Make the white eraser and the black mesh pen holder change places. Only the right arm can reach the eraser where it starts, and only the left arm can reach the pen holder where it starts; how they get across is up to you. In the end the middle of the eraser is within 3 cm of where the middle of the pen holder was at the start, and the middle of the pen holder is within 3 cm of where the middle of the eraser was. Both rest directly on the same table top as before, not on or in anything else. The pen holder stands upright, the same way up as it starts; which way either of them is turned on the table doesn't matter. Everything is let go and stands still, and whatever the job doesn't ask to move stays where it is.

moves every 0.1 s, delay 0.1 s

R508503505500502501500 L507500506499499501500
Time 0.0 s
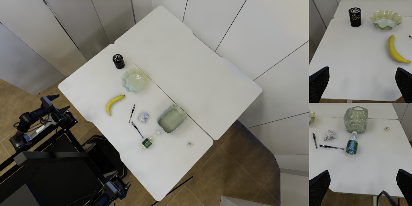C574 R458784215558551564575499434100 L355782333558551563571505430100

R517505511499504502500 L513500512
R527508517499506502500 L522500520498498502500
R535508521499508502500 L527500526498497502500
R539508521499509502500 L530500529497497501500
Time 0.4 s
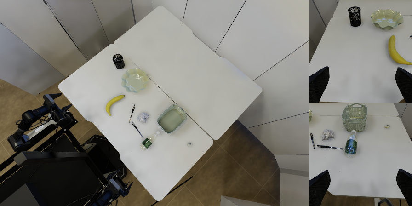C574 R464787220558555561572501431100 L360782338556554563572506431100

R541508521499509501500 L530499530497497501500
R541508520499509501500 L530500530497497501500
R540508521499508501500 L529500531498497502500
R541508520499508502495 L528499532498497501500
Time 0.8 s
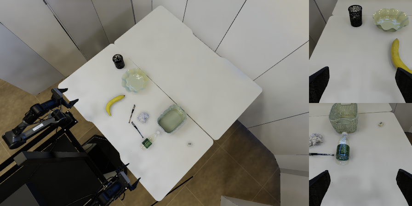C574 R476790227562558553564502423100 L369783347553559561574504432100

R541509519499508502495 L528498532498497501500
R541509519499508502492 L528496533499497501500
R541507519500508502495 L528496534499497500500
R543505519500508501493 L527496534499497500500
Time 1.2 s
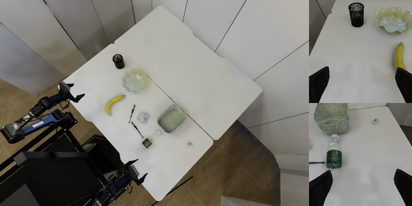C574 R488796233563563545557502418090 L377785357549563560575504435100

R543505519500508501495 L527496534499498500500
R543507519500508501493 L526497535498498501500
R542507518500508501495 L526498535498498501500
R542508517500507502493 L526500535498498501500
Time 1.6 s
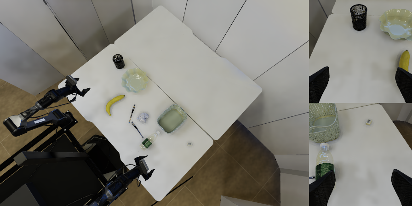C574 R501799238565566537548502412082 L384785368545567559577504436100

R542509517499507502495 L527501534498498500500
R542510517499507502493 L526501535498498500500
R542510516499508503495 L525501535497498501500
R542511515499508503493 L525501535497498501500
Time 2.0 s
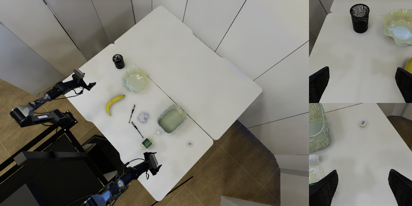C574 R515804245565570530539503408072 L393788380542571556578503438100

R542512514499507503495 L525502535497498501500
R541513512498508504492 L524505534497498501500
R541514510497509504495 L523506534497498501500
R541515509497509505493 L522507533496499502500
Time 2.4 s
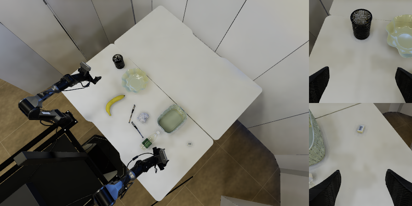C574 R527807251564573526533504406064 L400789390540573555579503439100

R540516509497509505495 L521507533496499502500
R540516509497508505493 L521508533495499502500
R539516510497508506495 L521509532495499502500
R539517510497508506493 L521510532495499502500
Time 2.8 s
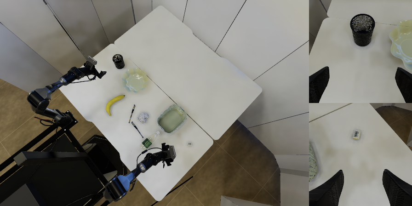C574 R540813255562577518524503403055 L407792401538577552580502440100

R538518510497509506495 L521511532495499503500
R537518511497509506500 L521511532495499503500
R537518511497508506500 L521511531495499502500
R536518511497508507500 L520512530495499502500
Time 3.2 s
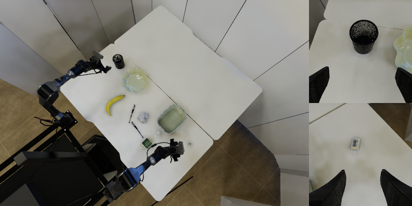C574 R552819261558581511515502401050 L414796411535580548580501440100

R533517511497507506500 L519511528495500502500
R523513506498506505500 L513509520496500502500
R518511505498505504500 L511507516497500501500
R517510504498504504500 L509506514497500501500
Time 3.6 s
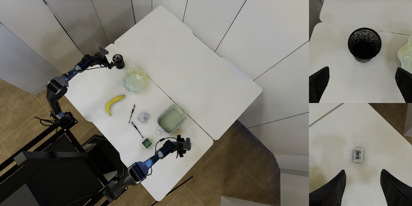C574 R560823266554584506508501400050 L419800419533583545580500440100

R516509504498504504500 L509505514
R514508503498503503500 L507505512
R511506501498503503500 L506503509498499501500
R509505500498502502500 L505502507
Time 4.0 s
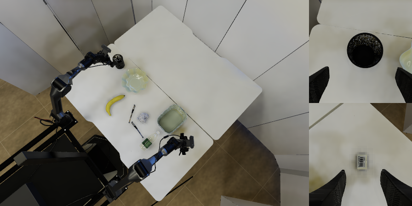C574 R565826269551586503504500400050 L422802423532584543580500440100

R508505500498502502500 L504502506
R508505500499502502500 L504502506
R508504500499502502500 L504502507499500500500
R507504500499502502500 L504501507
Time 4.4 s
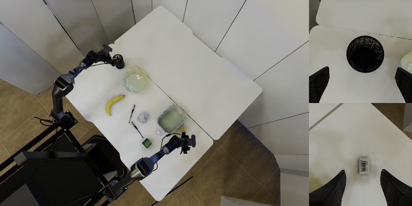C574 R567828270550586501503500400050 L424803425532585543580500440100

R505503498 L502501504
R503502497 L501500502
R502501496
R502500496
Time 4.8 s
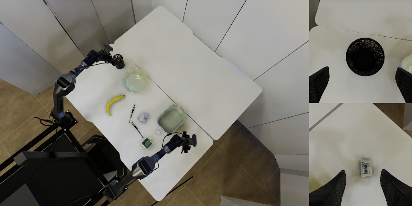C574 R568828270549587501502500400050 L424804426532585542580500440100

R502500496
R502500496
R501500497
R501500498
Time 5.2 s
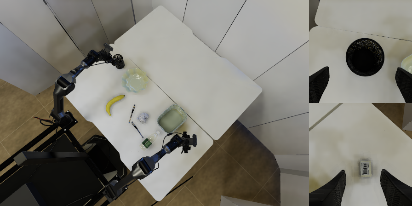C574 R568828270549587500502499400050 L424804426532585542580500440100

hold
hold
hold
hold
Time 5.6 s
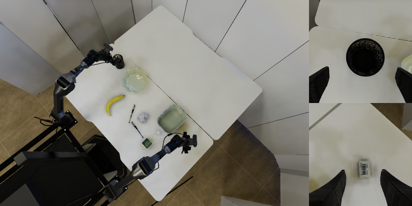C574 R568828270549587500502499400050 L424804426532585542580499440100

R502505499 L505505502
R503510499500499501500 L509511503501501499500
R505516499 L513520507
R507519499500499501500 L515525511
R508518501 L516527514
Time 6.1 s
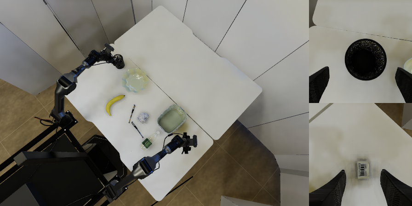C574 R569833268547588499502498400050 L426809428532585541580499440100

R508515502501499500500 L516525514
R507511502 L515519512
R507509502502499500500 L513514510
R506508502 L512510508
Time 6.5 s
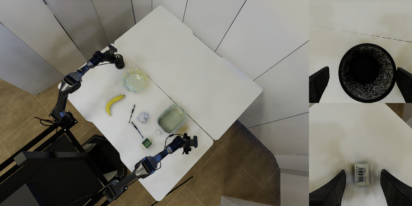C574 R571838268546589499502497400050 L429818432531586541580499440100

R506507503 L511508507
R504504503501499499494 L509504504502501499495
R503502503501499499494 L507500502502501499494
R502502502 L506498500
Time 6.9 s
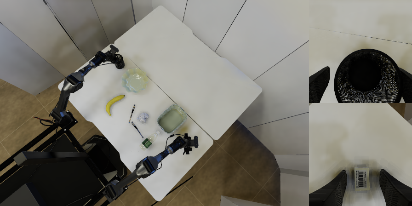C574 R572839268546589499502498400045 L430821434531586541580500440095

R502502502 L505497500
R502502502 L505497500
R501502502 L504497500
R501502501500499500460 L503498500501500499460
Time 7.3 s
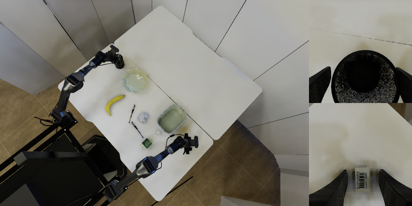C574 R572839268546589500502498400045 L431821434532585542580499440094

R500502501500499500460 L502498500500500499460
R500502500500500500470 L500499500500500500460
R499502500500500500480 L499500500500500500460
R499501500500500500480 L499500500500500500460
